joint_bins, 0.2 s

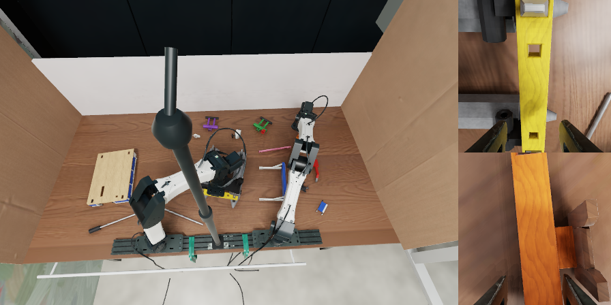R joints -20 152 134 -43 10 20, 570 -493 31, 38 -33 -86, -68 -74 -1, 40. L joints -54 101 83 -73 0 48, 188 -7 134, 0 2 -100, -98 21 1, 40. Camera -149 -35 1010, 51 -3 -86, -5 -100 0

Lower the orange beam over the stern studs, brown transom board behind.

128 128 128 128 128 128 105 128 128 128 128 128 128 108
